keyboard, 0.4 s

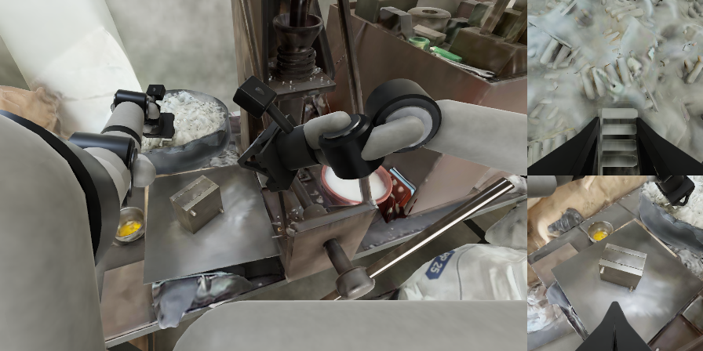R -33 290 311, -75 57 34, 41 0 91, 0. L -297 477 654, 4 75 67, 100 0 -6, 30. Base. Camera 640, 0 72 70, 100 1 0

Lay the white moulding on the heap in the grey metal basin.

L> a2 r2 x7
